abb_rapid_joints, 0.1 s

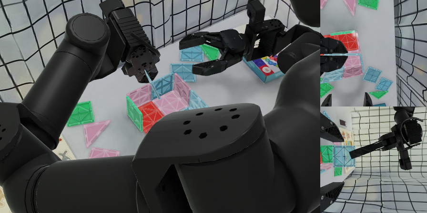R joints -14 -28 21 -70 -32 -18 66, 478 -87 171, 26 97 0, 97 -26 0, 87. L joints -61 36 -67 -96 133 42 62, 476 23 164, 27 -34 -90, -18 -94 30, 6. Camera -108 381 872, 53 -36 -77, -56 -83 0
T_ROB_R: MoveAbsJ [-14.5,-27.8,21.3,-69.9,-31.9,-18.1,65.9], vmax, fine, tool0;
T_ROB_R: g_MoveTo 87.4;
T_ROB_L: MoveAbsJ [-60.6,35.8,-66.7,-95.9,133.4,41.9,62.1], vmax, fine, tool0;
T_ROB_L: g_MoveTo 6.1;

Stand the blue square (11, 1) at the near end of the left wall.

T_ROB_R: MoveAbsJ [-13.6,-30.6,19.2,-69.7,-34.3,-18.7,68.8], vmax, fine, tool0;
T_ROB_R: g_MoveTo 88.2;
T_ROB_L: MoveAbsJ [-60.0,33.7,-69.0,-99.4,133.6,37.5,71.4], vmax, fine, tool0;
T_ROB_L: g_MoveTo 0.0;
